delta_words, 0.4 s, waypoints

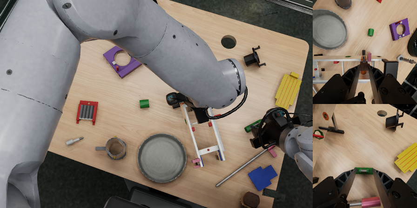R 291 900 210, -23 86 46, 89 -1 46, 38. L 88 816 260, -10 98 16, -28 -19 94, 19. Camera 937, 0 96 29, 100 0 0

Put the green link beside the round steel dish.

R left 3 down 8 away 2 tipaway 0 open 1 L left 2 down 11 away 1 close 19
